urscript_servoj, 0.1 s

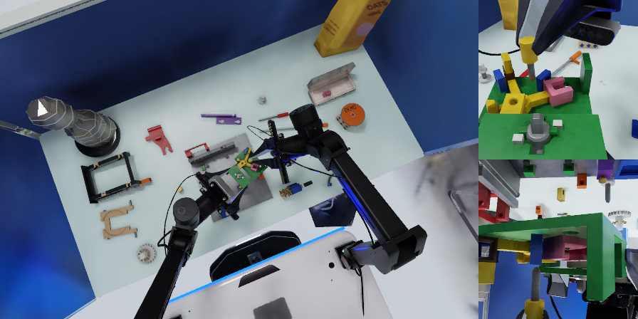R joints 7 102 84 -47 -55 118, 380 -115 194, 14 84 -53, -99 16 -1, 10. L joints -33 103 54 30 35 12, 350 -51 149, 32 -91 -27, -94 -34 0, 68. Camera 284 -35 968, 14 -6 -99, -37 -93 0
servoj([0.1218, 1.7849, 1.4668, -0.8281, -0.9626, 2.0566]) # right
rq_move(225) # right
servoj([-0.5728, 1.7926, 0.9453, 0.5241, 0.6056, 0.2009]) # left
rq_move(58) # left

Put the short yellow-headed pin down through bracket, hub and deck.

servoj([0.1193, 1.7859, 1.4493, -0.8110, -0.9623, 2.0537]) # right
rq_move(255) # right
servoj([-0.5728, 1.7927, 0.9445, 0.5242, 0.6056, 0.2001]) # left
rq_move(177) # left
